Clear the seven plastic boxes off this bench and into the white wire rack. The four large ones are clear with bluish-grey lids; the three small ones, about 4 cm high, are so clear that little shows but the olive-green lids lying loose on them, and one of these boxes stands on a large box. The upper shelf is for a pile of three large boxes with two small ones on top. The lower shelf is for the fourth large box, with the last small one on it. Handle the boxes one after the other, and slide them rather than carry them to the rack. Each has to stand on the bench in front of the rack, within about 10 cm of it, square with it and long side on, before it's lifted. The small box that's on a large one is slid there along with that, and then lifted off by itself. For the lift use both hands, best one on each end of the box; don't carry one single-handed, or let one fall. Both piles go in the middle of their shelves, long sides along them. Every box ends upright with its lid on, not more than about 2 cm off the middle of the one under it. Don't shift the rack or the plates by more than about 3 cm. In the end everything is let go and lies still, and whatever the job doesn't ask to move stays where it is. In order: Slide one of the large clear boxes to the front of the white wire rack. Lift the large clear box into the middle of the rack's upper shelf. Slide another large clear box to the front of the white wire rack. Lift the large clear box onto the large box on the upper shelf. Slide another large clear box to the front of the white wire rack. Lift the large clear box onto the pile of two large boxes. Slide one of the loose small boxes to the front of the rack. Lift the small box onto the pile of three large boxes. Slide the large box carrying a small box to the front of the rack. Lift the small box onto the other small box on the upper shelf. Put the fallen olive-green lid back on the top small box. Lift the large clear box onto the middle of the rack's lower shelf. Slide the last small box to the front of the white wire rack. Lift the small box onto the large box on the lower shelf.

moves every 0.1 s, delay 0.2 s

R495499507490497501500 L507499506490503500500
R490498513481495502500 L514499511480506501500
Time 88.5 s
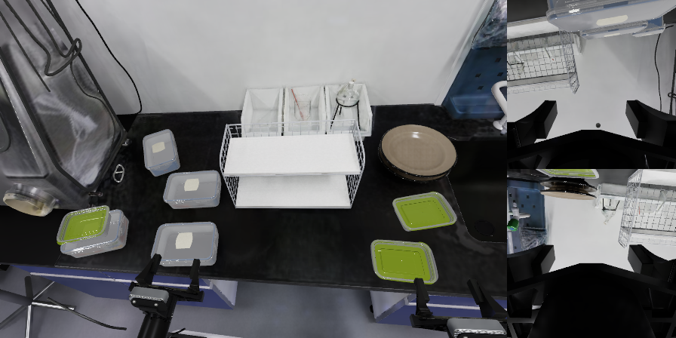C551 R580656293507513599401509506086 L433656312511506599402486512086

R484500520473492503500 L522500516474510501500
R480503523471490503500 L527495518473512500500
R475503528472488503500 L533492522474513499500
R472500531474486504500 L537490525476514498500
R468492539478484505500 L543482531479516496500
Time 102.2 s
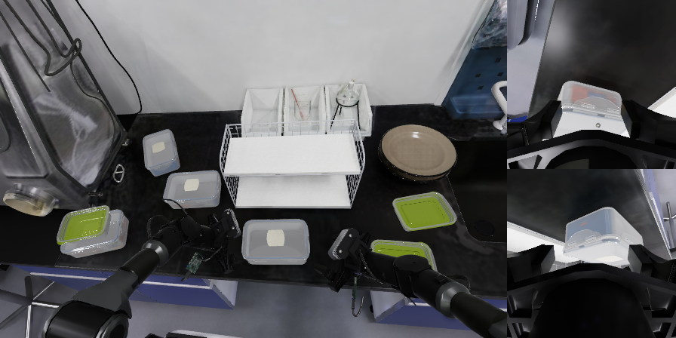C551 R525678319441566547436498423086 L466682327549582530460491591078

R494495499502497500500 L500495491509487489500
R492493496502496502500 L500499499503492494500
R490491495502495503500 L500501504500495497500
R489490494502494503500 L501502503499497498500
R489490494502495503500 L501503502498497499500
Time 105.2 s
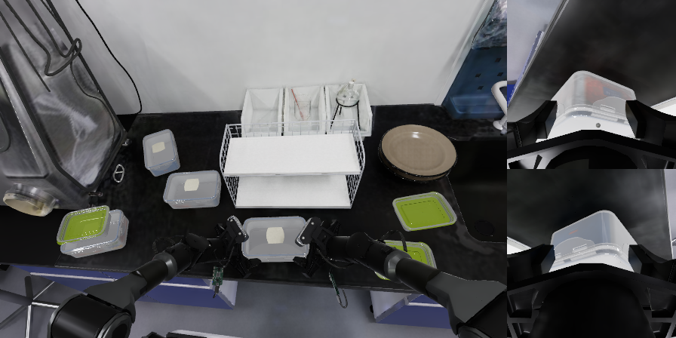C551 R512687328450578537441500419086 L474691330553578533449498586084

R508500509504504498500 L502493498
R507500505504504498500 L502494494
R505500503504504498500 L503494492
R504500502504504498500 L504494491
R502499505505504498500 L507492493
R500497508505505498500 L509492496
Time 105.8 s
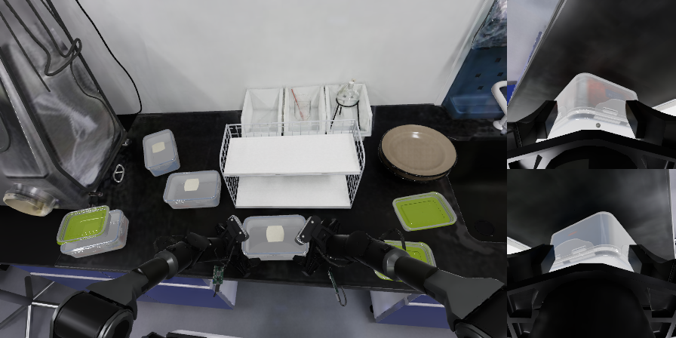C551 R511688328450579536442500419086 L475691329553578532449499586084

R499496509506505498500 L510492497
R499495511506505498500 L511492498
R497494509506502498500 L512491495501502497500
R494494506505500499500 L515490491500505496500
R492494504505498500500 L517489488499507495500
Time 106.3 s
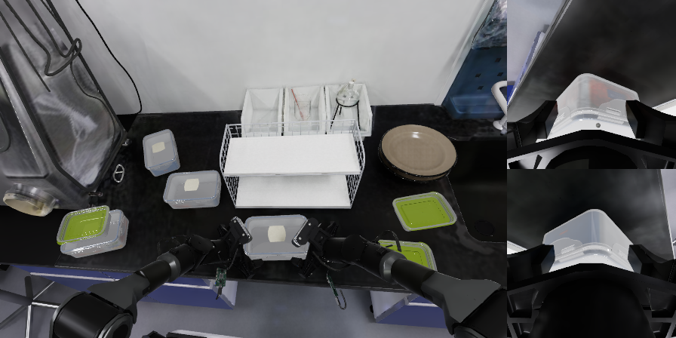C551 R510688327451579537439499421086 L476691329552578534447497585084

R491494502505496500500 L520488486499509494500
R496496503505496502500 L527488489500510492500
R499497501505495504500 L535487492501511490500
R502497501505494506500 L543485495503513489500
R502497500505493507500 L548483497504514487500
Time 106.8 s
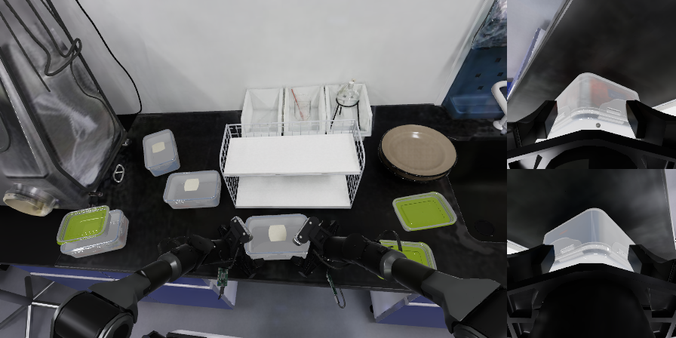C551 R512688329449577539438499421086 L479691330554576535446499584085

R499496498504493508500 L547481496504514487500
R495495496504492508500 L545480494505514487500
R494498494502494505500 L533484495504511491500
R494502494501495502500 L522489497503508494500
R495505494500497500500 L514493499502505497500
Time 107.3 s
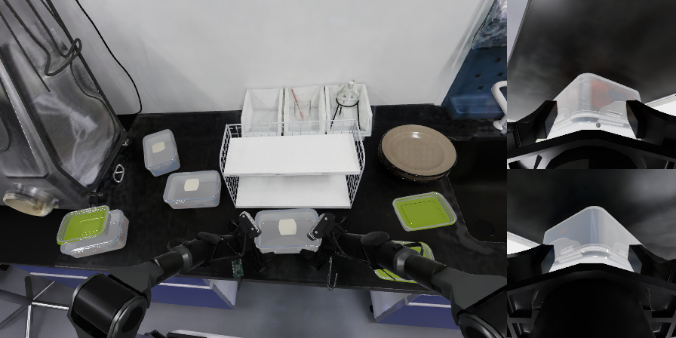C551 R519688333447573544436499423086 L485691334558572537447500585085

R498508495499498499500 L508496501502503499500
R498507495 L508494499502503498500
R498507494 L509491498502504497500
R498505495 L509488498502504497500
R498505495 L509487498502504497500
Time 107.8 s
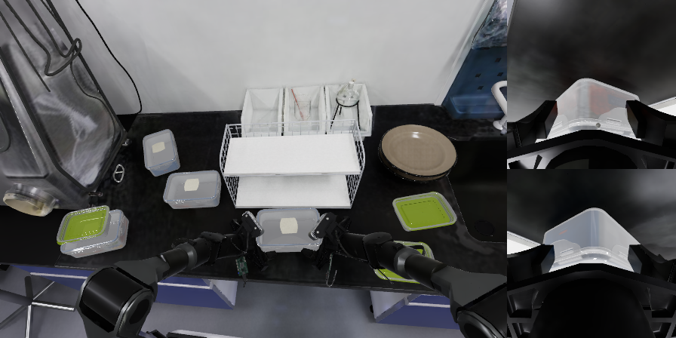C551 R519689333447573544436500423086 L486694335557574537447499585085

R498505495 L509487498502504496500
R498505495 L509487498502504496500
R498504495 L509488498502504496500
R498504495 L509488498502504496500
R498504495 L508489498502504497500
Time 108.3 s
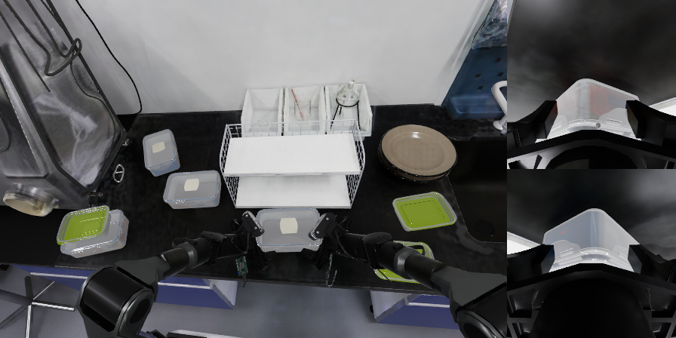C551 R519689333447573544436500423086 L486694336556574537447499585085

R498503496 L508490498502503497500
R497498499 L505495498
R497498499 L504497498
R497498499 L504498498
R497498499 L504498498
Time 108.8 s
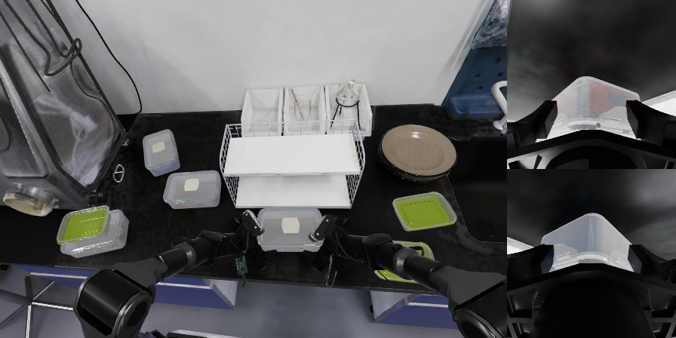C551 R519690332448574543436500423086 L487692336558572537448498585085

R497498499 L503499497
R497498499 L503499498
R497498499 L503499498
R497498499 L503500497
R497498499 L503500497
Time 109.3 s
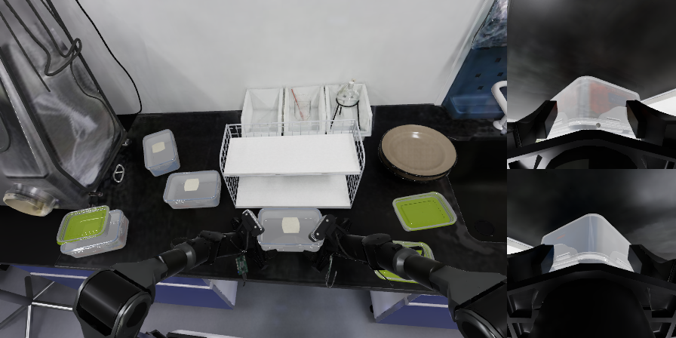C551 R519690332448574543436500423086 L487691336559572538448498585085

R497498499 L503500497
R497498499 L502500497
R497498499 L502500497
R497498499 L502500497
R497498499 L502500497
R499498499 L500500497
R501498499 L499500498
R501498499 L499501498
R500498499 L499502498
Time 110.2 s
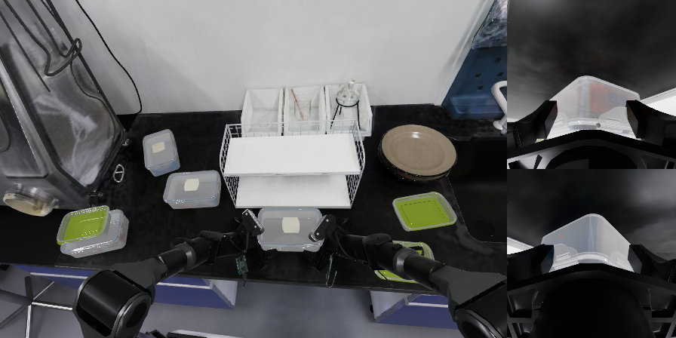C551 R520691332448574543436500423086 L487691336559571538448498585085

R499498499 L498502498
R499498499 L498502498
R499498498 L498503498
R499498498 L498502498
R499498499 L498502499
R499498499 L498502499
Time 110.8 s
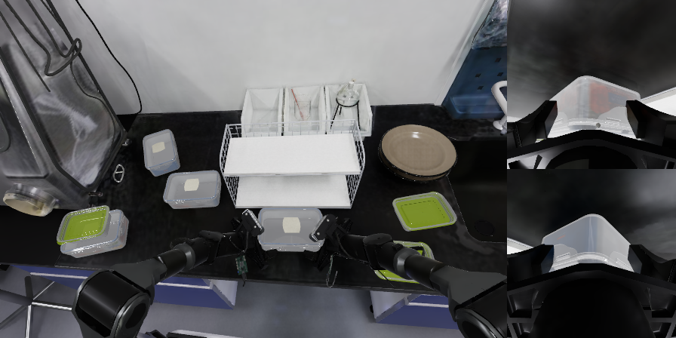C551 R520691332448574543436499423086 L487691335560571537449498586085

R499498499 L499501500
hold
R499498500 L499500501
R499497501 L498499502
R501489504501502499500 L496491505500497501500
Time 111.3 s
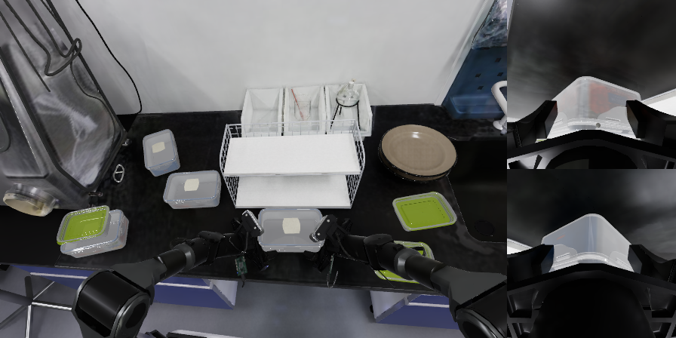C551 R520691332447574542436499423086 L487691335560571536449498586085

R502482508501503499500 L494483509501496501500
R503470515504506499500 L491472515503493500500
R504460523507509499500 L488465521505491500500
R504447528510511501500 L488454524506489499500
R506437531512513503500 L489446526507488497500
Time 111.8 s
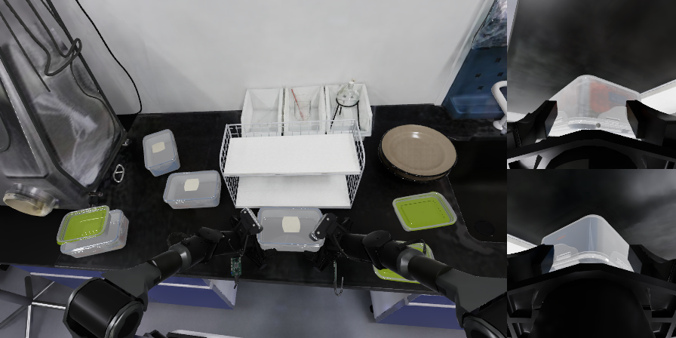C551 R519683332448574542436499423086 L486682336560570538448498586085

R505430531513512505500 L492440525507488495500
R504425530514512507500 L494437525508488494500
R502423528513511508500 L497435524508488493500
R500421528514511509500 L500432523508489491500
R498419527514510511500 L503431521508490490500
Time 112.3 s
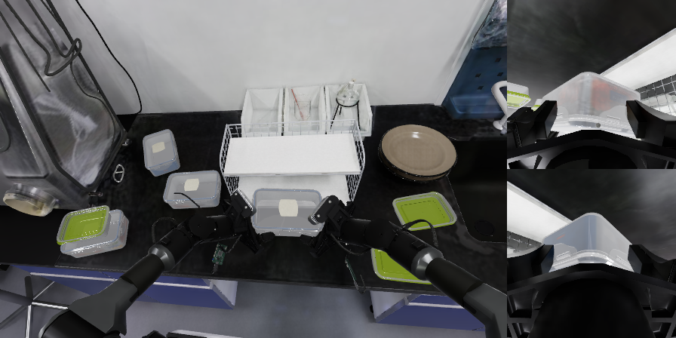C551 R518664335446569548433499425086 L486662339561566543445497583085

R496416526514509512500 L506429520509492489500
R493414525514508513500 L509428519509493488500
R490413524515507514500 L511427518508494487500
R489415521513504512500 L512430516506496489500
R488417519511501510500 L513432514504499492500
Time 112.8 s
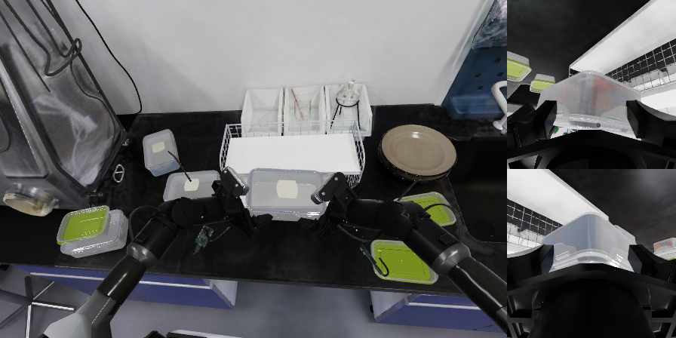C551 R518642336444567549432497426086 L486639340563563545444497583085

R492431529509500508500 L513447524503500495500
R495447541508500506500 L514465536502501496500
R498468553508501505500 L514485549502500497500
R500480559508502504500 L512495556502499498500
R503486562509502503500 L510499560503498498500
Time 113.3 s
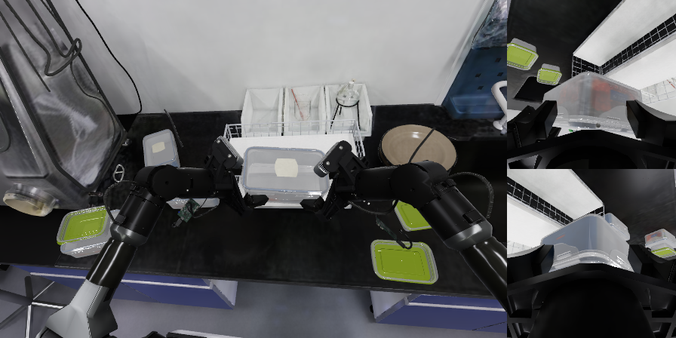C551 R519627340444573540438495421086 L486625344562570537450499587085

R505488563509503503500 L508500562504497498500
R503484552511505505500 L508494549507495495500
R500480540512506508500 L505492529505496495500
R499478527511506508500 L504489516505496494500
R499476523511506509500 L504486513505496493500
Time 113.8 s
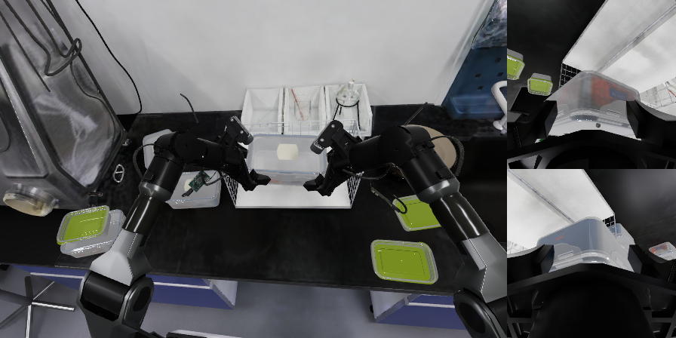C551 R521631352447577536441497419086 L487629358558573535452497587085

R498476521511506509500 L503487512505496493500
R498476521510506509500 L503487512505496493500
R498477521510506508500 L503487512505496493500
R498480520510506507500 L503488512505496494500
R498485518509505506500 L502489512505497495500
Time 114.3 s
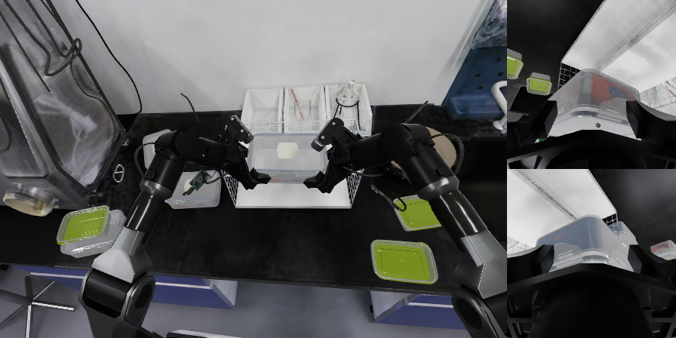C551 R521628353445575537441497420086 L488629358560572534451499587085

R498487517508505505500 L502490511505497496500
R498490514507504504500 L503491510505497497500
R499493511505503503500 L502494508504498498500
R499495507504502502500 L502496505503499499500
R499497504 L501498503
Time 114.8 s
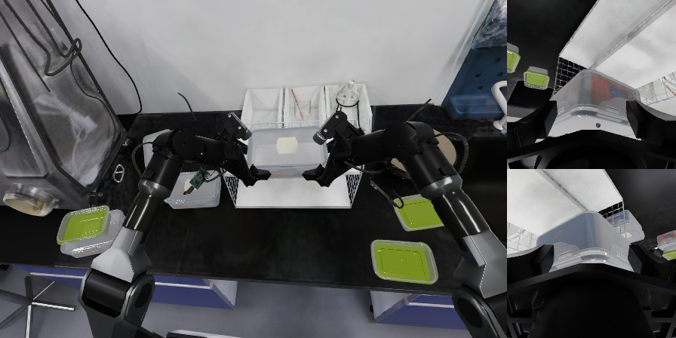C551 R521626357444570543438499421086 L488627360561570538449498586085

L501499501
hold
hold
hold
R501504513 L504504514
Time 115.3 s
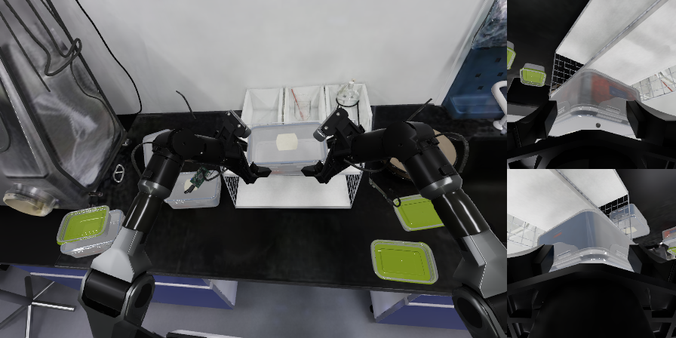C551 R521625358444569545437500422086 L488626362561569539449497586085

R503507527 L506506528501501499500
R503511533501499500500 L507512533
R501515531 L506516532
R500515522 L504517523
R499514514 L503516516
R498512506500497500500 L502514507
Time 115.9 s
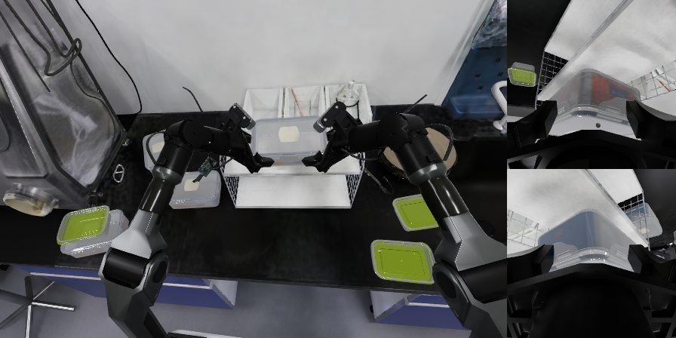C551 R523631370444569546436500423086 L490632374561569539449497586085

R498510502501497500500 L501513503501501500500
R498510499 L501513499
R498511498 L500512497
R499506499 L500508498
R500500500502500500500 L499504500
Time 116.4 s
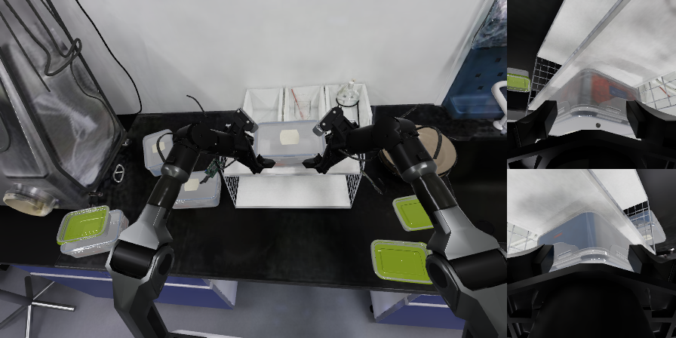C551 R524639373444570544437499422086 L490639377561569539449496586085

R505501503502501499500 L494504503501498501500
R510504505502503498500 L489508507500497502500
R509503503 L490508505500497502500
R509502501 L490506503499498502500
R508500499 L490504501
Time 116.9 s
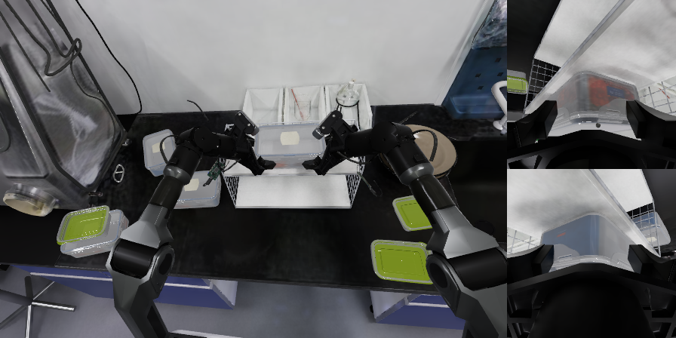C551 R524641375444568547436501423086 L491641378561568541449495586085

R508500498 L490504500
R508500498 L490504500
R508500498 L490504500
R507500498 L491504500
R506500498 L492504499
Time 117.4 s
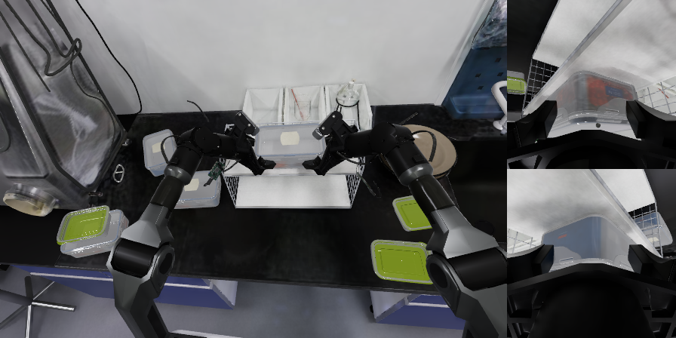C551 R524641375445568548436501423086 L491641378561568541449494586085

R504501498 L494502499
R503501499 L497501498
R503501500 L499499498
R502501500 L499498499
L500498499
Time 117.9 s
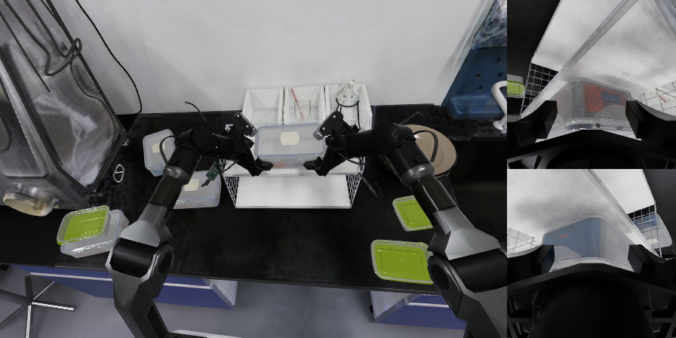C551 R525641374445569547436502423086 L488642379559569541448494585085

L500498499
hold
hold
hold
hold
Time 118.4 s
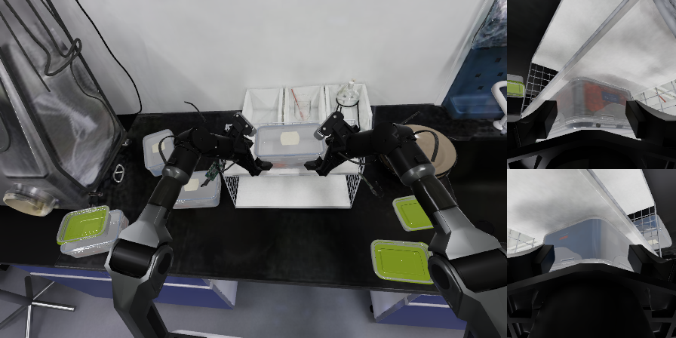C551 R525641374446569547436502423086 L488642378559569541448494585085

R504500493499499501500 L496500494499501499500
R508501486498498502500 L493501487498502498500
R507501478498498503500 L492500480498502497500
R503500475498497503500 L493499476499502498500
R497501469499498502500 L496501470
R493502465 L497503465499502499500
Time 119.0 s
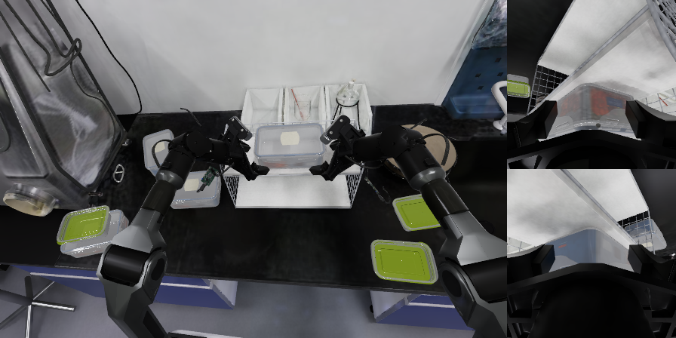C551 R528641366444570544437499422086 L484642371560570538448498586085

R502504456499501501500 L489498457500500499500
R512505448498502500500 L482492449501498499500
R520519441495502499500 L471486447504495498500
R524533438492502499500 L464484449505492498500
R528544438490503499500 L450493476503485498500
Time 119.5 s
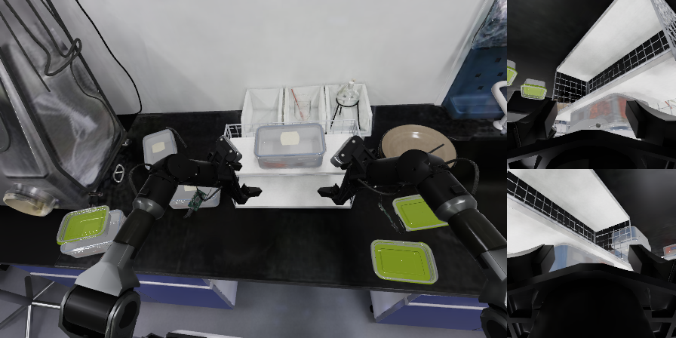C551 R533642347446572544436499423086 L478638352560569540447497585085

R529549438490504499500 L440504501500480499500
R530551440490506499500 L437518531494476501500
R531552443490508499500 L440526548490474501500
R526541455493508499500 L440530560488468503500
R521531466496508500500 L438531566488461505500
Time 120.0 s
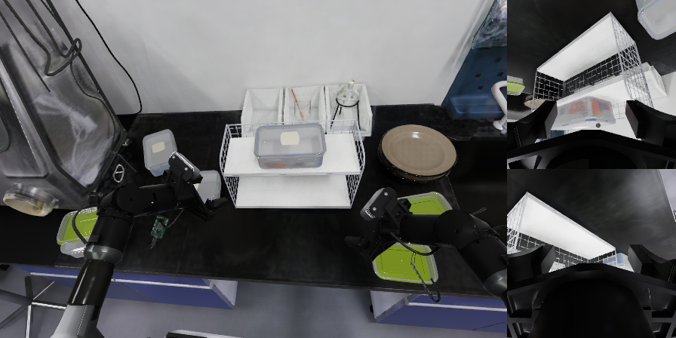C551 R548658318452577542428494430086 L451636352544569558423495564085

R514517480499506500500 L436529567491458505500
R509511489500504501500 L435526567494457506500
R503510496 L439529566497461505500
R499512498496500501500 L443531566499465506500
R498514499494499501500 L458541564498478505500
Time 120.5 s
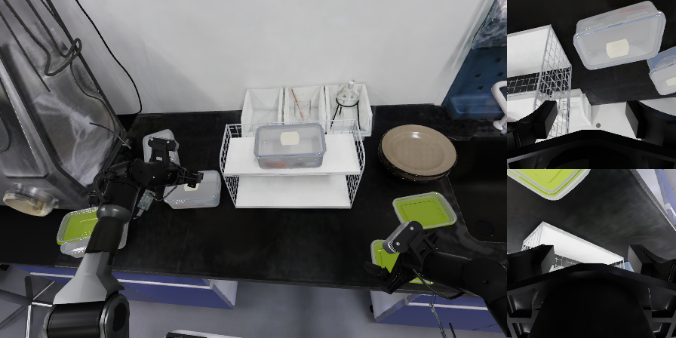C551 R554659311457574551423500436086 L427646377504577563401495513085

R497515500494499501500 L470548562496488505500
R497515500493499502500 L483554559495497504500
R497515500493499502500 L489557556495500504500
R497514499494499501500 L493556555497501505500
R498510499495499501500 L494554554499502505500
